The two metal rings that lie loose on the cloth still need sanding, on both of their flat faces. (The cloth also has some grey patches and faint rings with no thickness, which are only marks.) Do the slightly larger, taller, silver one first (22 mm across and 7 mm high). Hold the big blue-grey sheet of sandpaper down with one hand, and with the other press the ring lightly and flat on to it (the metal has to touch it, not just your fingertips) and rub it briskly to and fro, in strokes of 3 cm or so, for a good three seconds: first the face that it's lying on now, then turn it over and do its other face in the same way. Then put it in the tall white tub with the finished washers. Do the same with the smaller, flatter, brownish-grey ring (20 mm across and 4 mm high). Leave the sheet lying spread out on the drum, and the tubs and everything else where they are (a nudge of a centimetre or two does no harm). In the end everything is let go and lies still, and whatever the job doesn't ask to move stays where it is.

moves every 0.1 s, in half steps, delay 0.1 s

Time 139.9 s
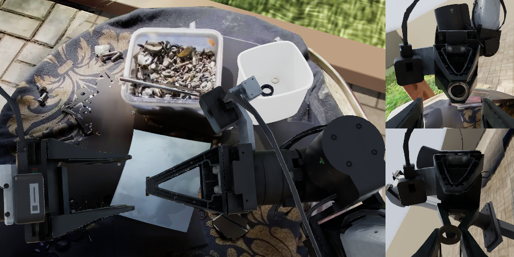C559 R486619307400496492494595532018 L479618308600496507507536407049

R510508523492526481500 L474520515504504513500
R510514535492534477500 L483524519507504515500
R508516541496536476500 L489520526511504514500
R504510546498536476500 L492512534514506512500
R501506551495536474500 L493514538514504512500
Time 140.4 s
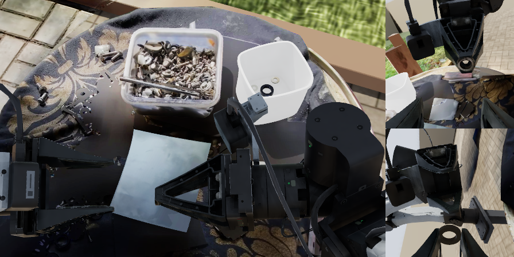C559 R489628308402516507517598509018 L474628312599510506503527404049

R499500553497536474500 L495516538514504512500
R498496553497534474500 L497516537515504514500
R498498553495534472500 L497516539515506514500
R498498553493534473500 L498514543517506513500
R498500553491536473500 L498516545517504513500
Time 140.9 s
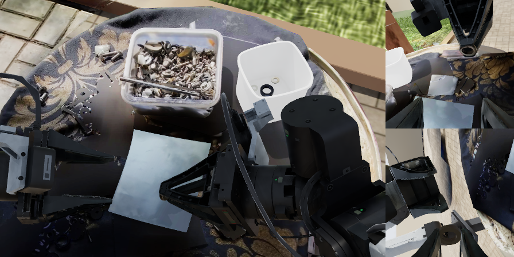C559 R489635313410540520538592489018 L472638318597523505500521402049

R499502553487536472500 L498516545517504513500
R500508555485538472500 L498520545515504514500
R500514557482538471500 L497522549515502514500
R499520553480538471500 L499524551515502516500
R499522553480538471500 L499526551513502516500
